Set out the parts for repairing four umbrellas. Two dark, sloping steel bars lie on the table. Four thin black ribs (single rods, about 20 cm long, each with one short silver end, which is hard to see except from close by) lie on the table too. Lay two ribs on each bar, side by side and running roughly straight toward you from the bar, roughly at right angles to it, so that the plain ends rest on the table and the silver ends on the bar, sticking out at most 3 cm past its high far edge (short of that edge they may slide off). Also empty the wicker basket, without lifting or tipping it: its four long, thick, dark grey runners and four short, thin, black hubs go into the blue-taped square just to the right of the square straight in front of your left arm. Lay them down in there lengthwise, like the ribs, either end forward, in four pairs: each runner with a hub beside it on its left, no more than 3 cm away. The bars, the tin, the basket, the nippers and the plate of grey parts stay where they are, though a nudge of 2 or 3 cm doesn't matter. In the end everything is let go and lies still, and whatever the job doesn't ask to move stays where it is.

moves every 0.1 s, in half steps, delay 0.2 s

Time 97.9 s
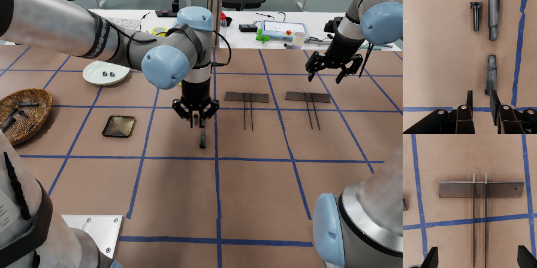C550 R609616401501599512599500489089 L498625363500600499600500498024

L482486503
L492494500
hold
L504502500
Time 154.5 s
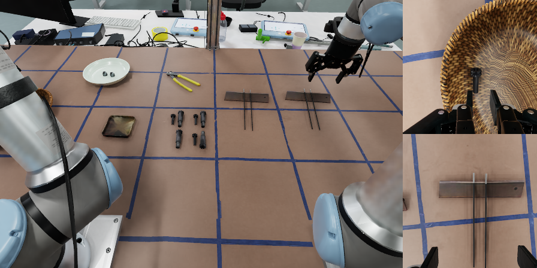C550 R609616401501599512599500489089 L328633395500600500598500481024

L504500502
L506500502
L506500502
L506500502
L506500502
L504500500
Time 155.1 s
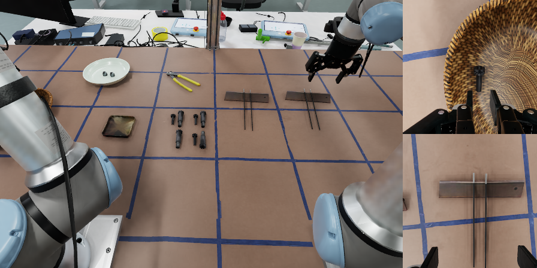C550 R609616401501599512599500489089 L328633395500600500598500481024

hold
hold
hold
hold
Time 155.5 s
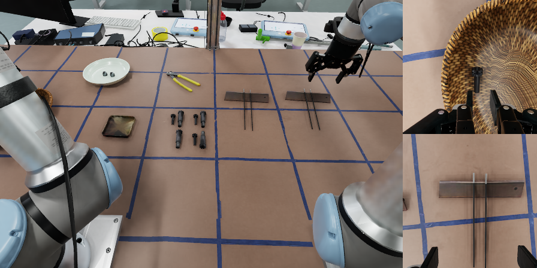C550 R609616401501599512599500489089 L328633395500600500598500481024

hold
L498510500
L498524500
L500536500
L500546500500502498500
L500544498
L500544498
L500546498
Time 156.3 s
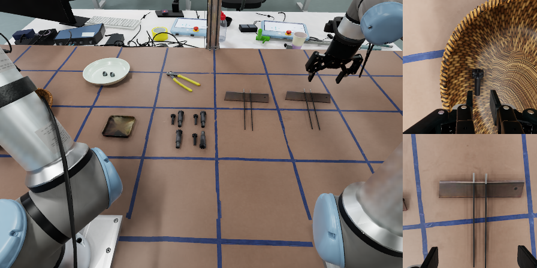C550 R609616401501599512599500489089 L328637395500600500598500481024

L500548500
L500548500
L500540500
L502532500
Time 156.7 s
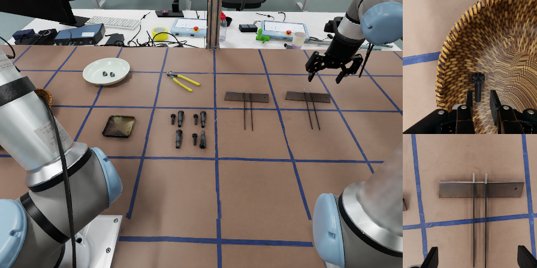C550 R609616401501599512599500489089 L328642395500600500598500481024

L502522500500500500483
L502516498500500500483
L502510498500500500483
L500508500
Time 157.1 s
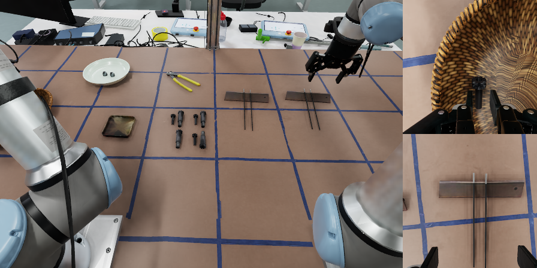C550 R609616401501599512599500489089 L328645395500600500598500481024

L500458500
L500412500
L524372495
L544344492
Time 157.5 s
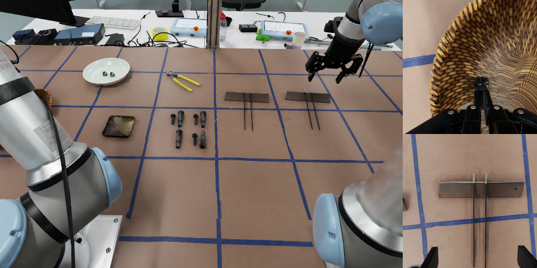C550 R609616401501599512599500489089 L328644395500600500598500481008

L581346485
L609354480
L593394482
L571432485
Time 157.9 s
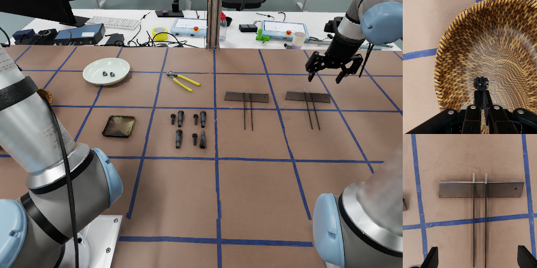C550 R609616401501599512599500489089 L334625394500600500598500481008

L542464490
L522484495
L512494498
L506498500
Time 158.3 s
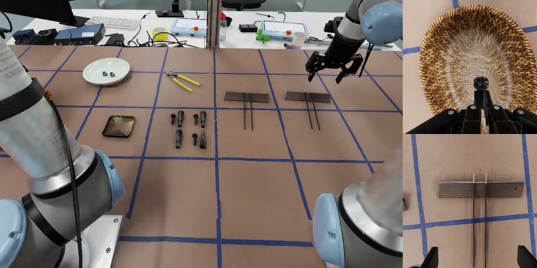C550 R609616401501599512599500489089 L342617392500600500598500481008

hold
hold
hold
hold
